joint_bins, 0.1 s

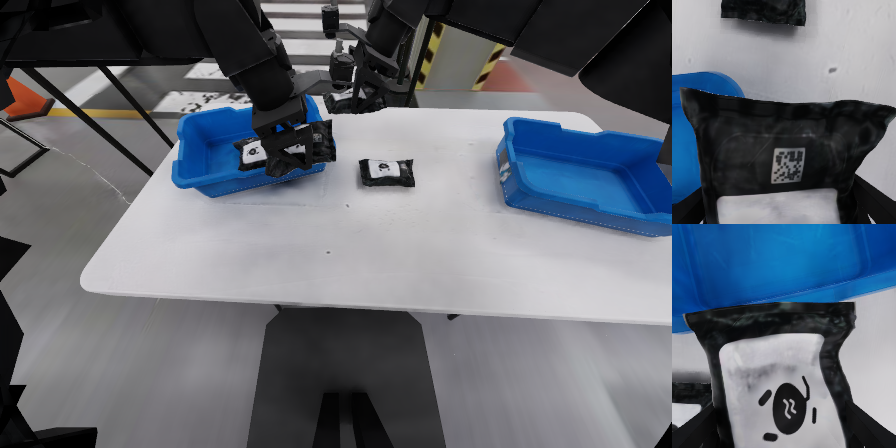R joints -92 18 89 -60 -90 53 67, 643 -10 120, -1 41 -91, 99 10 4, 65. L joints 102 -39 -100 113 96 -7 -69, 487 84 117, 7 -26 -96, -98 -18 -3, 68. Torso joints 171. Base. Camera 216 28 331, 50 0 -87, 0 -100 0

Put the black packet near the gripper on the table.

128 133 128 126 128 131 128 62 128 137 128 129 130 134 127 69 128 128 128 128
